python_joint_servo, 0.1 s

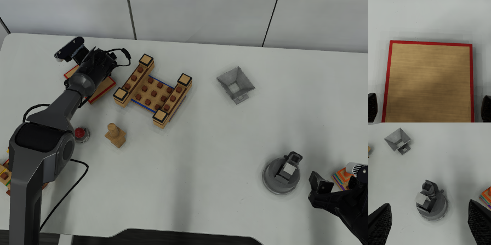R joints -4 44 -41 14 47 -6, 229 -282 266, 71 14 -69, 1 -98 -19, 73. L joints -10 139 -110 33 53 -77, 544 306 39, 34 37 -86, 76 -65 1, 99. Camera 28 -14 943, 40 4 -92, 9 -100 0
right.servo_j([-0.078, 0.765, -0.711, 0.244, 0.825, -0.100])
right.gripper.move(0.073)
left.servo_j([-0.180, 2.419, -1.915, 0.579, 0.922, -1.341])
left.gripper.move(0.099)

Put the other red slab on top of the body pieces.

right.gripper.move(0.074)
left.servo_j([-0.183, 2.430, -1.928, 0.575, 0.931, -1.335])
left.gripper.move(0.100)
